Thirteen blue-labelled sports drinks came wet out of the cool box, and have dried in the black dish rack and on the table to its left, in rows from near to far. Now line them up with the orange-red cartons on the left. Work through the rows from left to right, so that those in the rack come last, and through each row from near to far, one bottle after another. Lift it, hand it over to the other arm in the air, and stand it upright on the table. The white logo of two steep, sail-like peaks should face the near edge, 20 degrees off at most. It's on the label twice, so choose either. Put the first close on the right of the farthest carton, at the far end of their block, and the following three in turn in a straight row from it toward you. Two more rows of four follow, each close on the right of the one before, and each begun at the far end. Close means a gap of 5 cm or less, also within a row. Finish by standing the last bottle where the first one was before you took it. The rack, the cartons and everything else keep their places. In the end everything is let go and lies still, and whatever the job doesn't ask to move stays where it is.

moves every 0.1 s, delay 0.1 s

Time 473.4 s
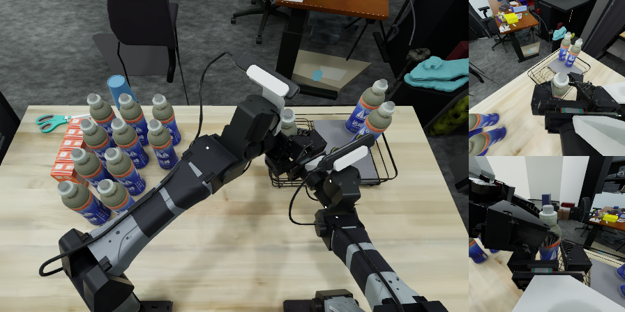C560 R531649350450499586586501550064 L535636344562550561572496431069

L499485507502499496495
L498487507501499497495
L498488506501499497492
L498488506501499497494
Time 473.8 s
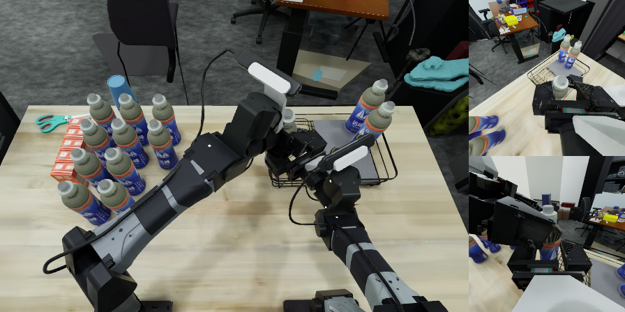C560 R531649350450499586586501550064 L536635345562548562572496431063

L499490505500500498460
L500493503500500498460
R499502501 L504495499500501498461
L504495498501501499463
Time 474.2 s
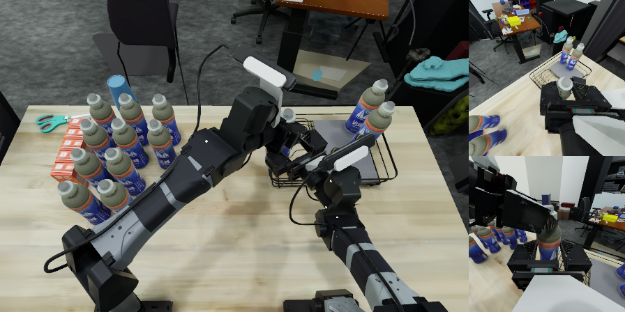C560 R531649350450499586586501550064 L534634348561548563573495432038

R499503500499500500529 L503495498501501499463
R499505500498500500529 L502494499501501498463
R504506492498500500524 L497493508501498498490
R510512486496500500500 L488484516503494497490
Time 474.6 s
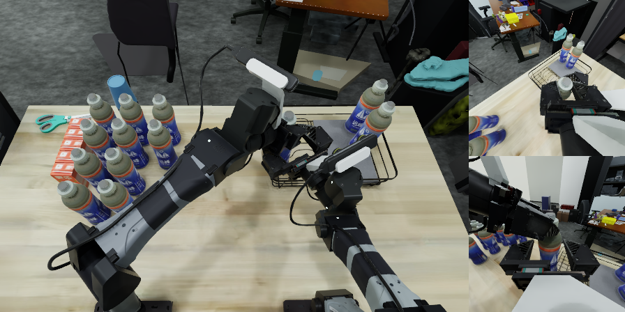C560 R531646349450496586586500550091 L535637348561550561573494431038

R519520481494500500500 L475480519505490497490
R527531480491500499500 L463479522506486496490
R532539488489500499500 L451482517506483497490
R532541495490499500500 L444487509506482498490
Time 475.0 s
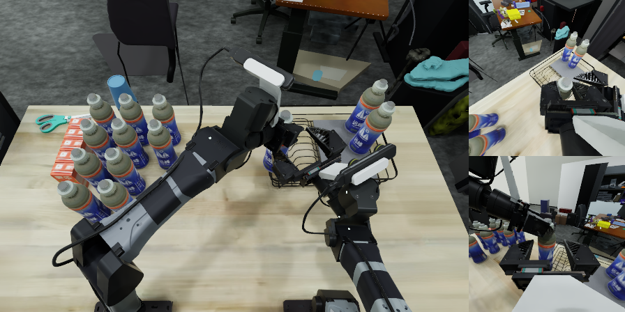C560 R539643343451493587587497549092 L533640352559551563576493435038

R532543502490498500500 L440486498506482498490
R531545505489498501500 L439485495506482498490
R531546507488498501500 L438489496506481499490
R532542507489498502500 L438491496506481499490
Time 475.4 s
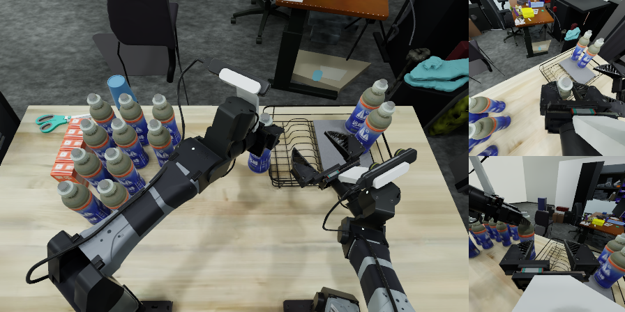C560 R551648344453495588588496547092 L520643351550551570583494445038

R533538508490498502500 L440488495507482498490
R533533509491498502500 L440482494508482497490
R534526510493498501500 L440480494509482497490
R535522511495498501500 L440481494509482497490
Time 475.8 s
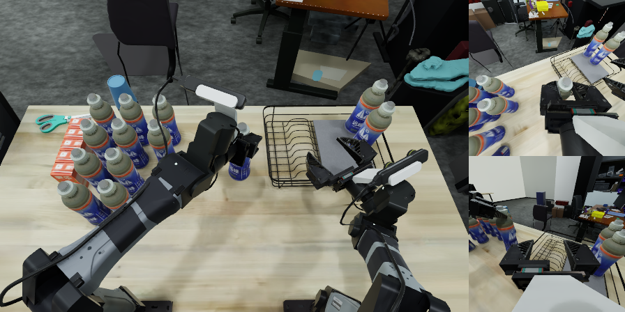C560 R563656346454501589589499546092 L506649348539553575590495456038

R536523510495498501500 L440485494508481498490
R536525510495499501500 L441489493507481498490
R536525510495499501500 L441491493507481498490
R536525510495499502500 L441491493507481498490
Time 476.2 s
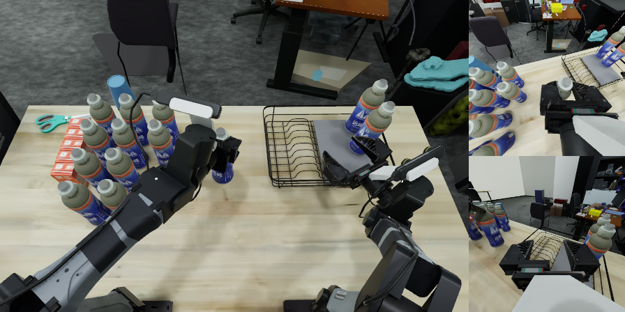C560 R575660350454502589589498546092 L493651346529552581595496468038

R537525510495499502500 L441491493507481498490
R538527510495500502500 L441491493507481499490
R538527509495500502500 L441492493507481499490
R538529509494500503500 L441493493508481499490
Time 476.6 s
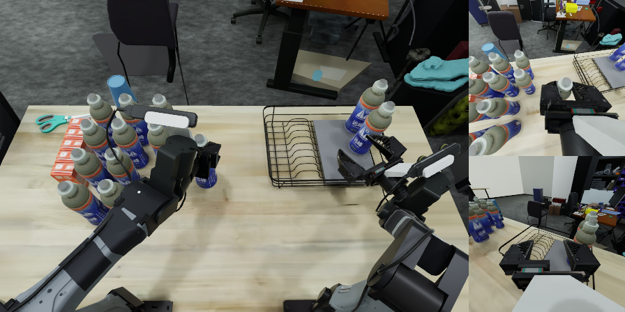C560 R587663353454503589589496546092 L479654343518551584598495481038

R538529509494500503500 L441493493508481500490
R538529509494500503500 L441493493507481500490
R539529509495500503500 L440493495507481501490
R537529508495500503500 L443492496508482501490
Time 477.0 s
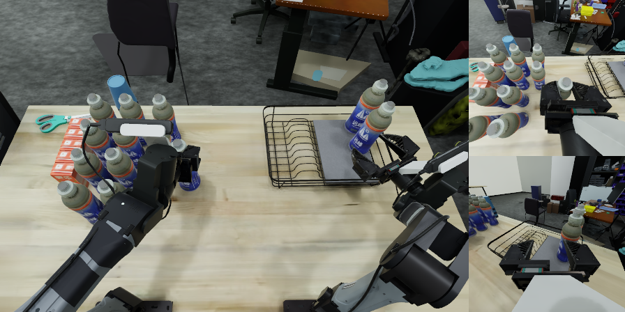C560 R599667357455505589589497545092 L466656342507550586600495495038

R526526505495500503500 L455490496507486501490
R522525504495500503500 L462493496506487501490
R520523504496500503500 L467494496506489501490
R522525504496500504500 L467496496506489501490
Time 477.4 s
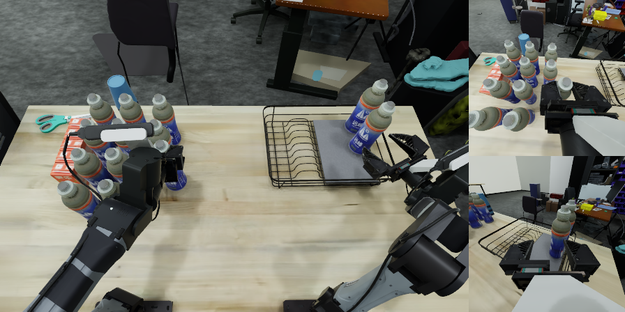C560 R608670359456507589589496545092 L455657342498548587600495505038

R520526503495501505500 L468496495505489501490
R516526502495501506500 L475495496505491501490
R514524502495500505500 L480494496505492501490
R513523502495500505500 L483494496505493501490
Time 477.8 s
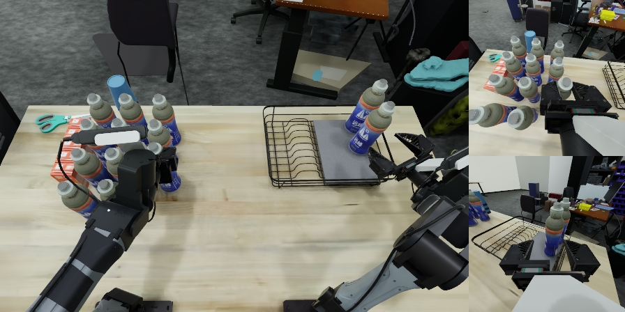C560 R613672360456507590590495544092 L451660342494549587599495510038

R513523501495500505500 L483496497505493501490
R512523501495501505500 L483497497505493501490
R512524501495501506500 L482498497504493501490
R509524500495501506500 L483496497504493502490
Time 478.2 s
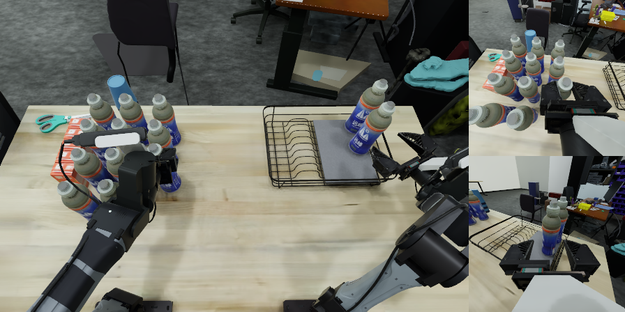C560 R616672361456508590590494544092 L451662342493549587599495510038

R507524500495501506500 L484494497504493502490
R505523499495500506500 L485493497505494501490
R505522499495500506500 L485493497505494501490
R505522499495500506500 L485493497504494502490
